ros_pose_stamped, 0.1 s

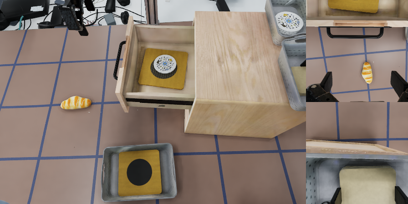R 434 -415 353, 0 0 -100, -100 -1 0, 79. L 598 161 424, 0 0 -100, -100 10 0, 88. Camera 175 -26 807, 42 4 -91, -2 -100 -5
right_pose: {position: {x: 0.4344, y: -0.4150, z: 0.3528}, orientation: {x: -0.711, y: 0.704, z: 0.000, w: 0.001}}
right_gripper: {position: 0.0792}
left_pose: {position: {x: 0.5979, y: 0.1609, z: 0.4239}, orientation: {x: -0.671, y: 0.741, z: -0.002, w: 0.001}}
left_gripper: {position: 0.0880}

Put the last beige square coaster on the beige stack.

right_pose: {position: {x: 0.4346, y: -0.4139, z: 0.3568}, orientation: {x: -0.710, y: 0.704, z: 0.003, w: -0.001}}
right_gripper: {position: 0.0689}
left_pose: {position: {x: 0.5979, y: 0.1609, z: 0.4240}, orientation: {x: -0.671, y: 0.741, z: -0.002, w: 0.001}}
left_gripper: {position: 0.0886}
